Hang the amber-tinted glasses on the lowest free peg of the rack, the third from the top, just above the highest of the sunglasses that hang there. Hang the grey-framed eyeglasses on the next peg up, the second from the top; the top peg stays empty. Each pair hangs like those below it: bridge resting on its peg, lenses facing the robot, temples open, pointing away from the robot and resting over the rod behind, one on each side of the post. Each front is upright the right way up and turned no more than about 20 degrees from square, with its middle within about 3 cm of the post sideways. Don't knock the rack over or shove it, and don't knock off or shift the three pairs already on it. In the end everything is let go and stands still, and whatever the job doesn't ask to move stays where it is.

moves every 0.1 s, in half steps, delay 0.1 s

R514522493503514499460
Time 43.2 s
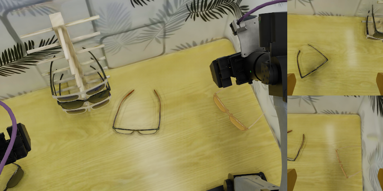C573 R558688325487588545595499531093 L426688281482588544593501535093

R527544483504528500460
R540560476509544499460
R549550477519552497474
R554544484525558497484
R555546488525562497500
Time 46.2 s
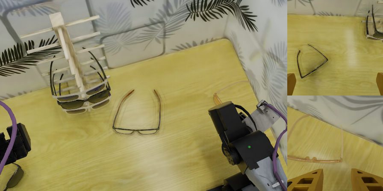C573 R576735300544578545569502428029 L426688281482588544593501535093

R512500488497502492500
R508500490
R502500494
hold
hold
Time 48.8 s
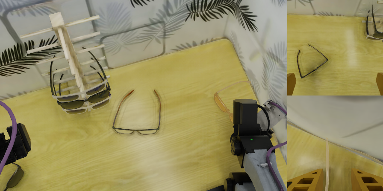C573 R590756306551577540567494426029 L426688281482588544593501535093

R498502532511492505500
R495500528509492504500
R494496526508492506500
R493496523508492506500
R493496523508492506500
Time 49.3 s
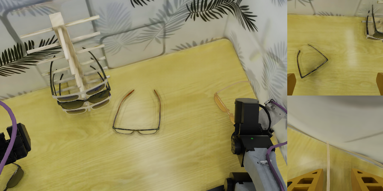C573 R590757307551576540567495426029 L426688281482588544593501535093

R493496523508494506500
R493496521507494503500
R496496516506496502500
R498496510
R500498506
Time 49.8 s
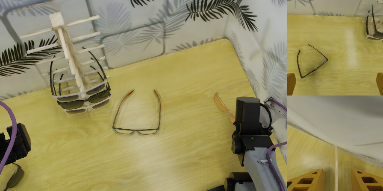C573 R589756309547576544570498428029 L426688281482588544593501535093

hold
hold
hold
hold
R501500498500502500471
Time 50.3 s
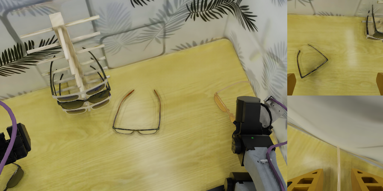C573 R589756310547576545570499428029 L426688281482588544593501535093

R501500498500502500471
R501500498500502500490
hold
hold
hold
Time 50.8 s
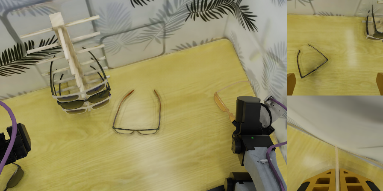C573 R589756310547576545570499428001 L426688281482588544593501535093

R503478499
R503456499
R480436502497490501500
R456420512497482501500
R424416510494468504500
R407422500490460504500
R401424487490458504500
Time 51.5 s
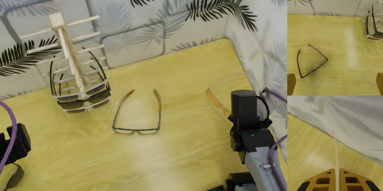C573 R579743314538576552580500441001 L426688281482588544593501535093

R402428481490458504500
R410438476490462502500
R422444474490466502500
R437454474491472501500
R441454476491472501500
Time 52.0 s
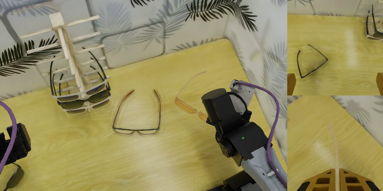C573 R559731312520579558594500467001 L426688281482588544593501535093

R435454475493470501500
R438456477495472502500
R435454473495470502500
R433454473496470500500
R435454473496470500500
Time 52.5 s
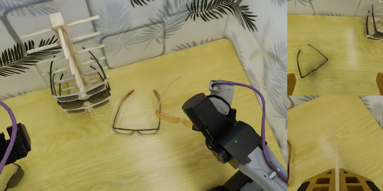C573 R545724309507580560599499489001 L426688281482588544593501535093

R435454473497470501500
R437452470497470501500
R437452470499470502500
R435452469499470502500
R435452469501470503500
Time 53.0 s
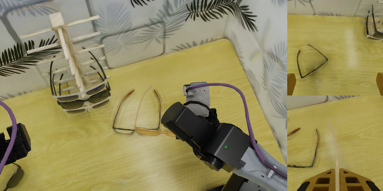C573 R531717304493580560599500512001 L426688281482588544593501535093

R431452469502470501500
R428450470504470502500
R427448472504470502500
R429446473506470500500
R452456480504478500500
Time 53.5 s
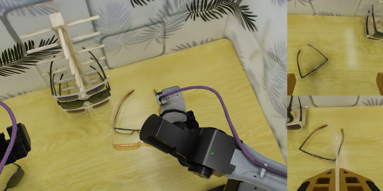C573 R515709299479578558595502532001 L426688281482588544593501535093

R450458486509480499500
R444456490511480500500
R427446489513476501500
R446454495512482503500
R444450509515488506500
